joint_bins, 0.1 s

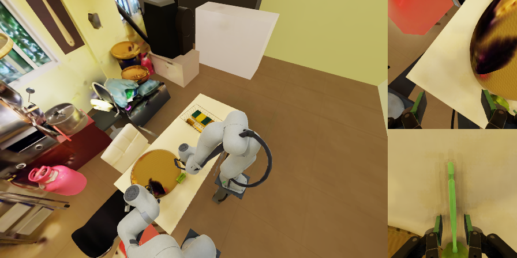R joints -24 3 43 -163 6 160 113, 312 -162 23, -11 2 -99, -98 14 11, 38. L joints -20 -27 7 -158 4 131 -57, 350 198 193, -1 1 -100, 67 -75 -1, 88. Camera 63 148 1184, 31 -48 -82, -85 -53 0

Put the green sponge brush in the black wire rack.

128 128 128 128 128 128 128 99 128 128 128 128 128 128 128 255
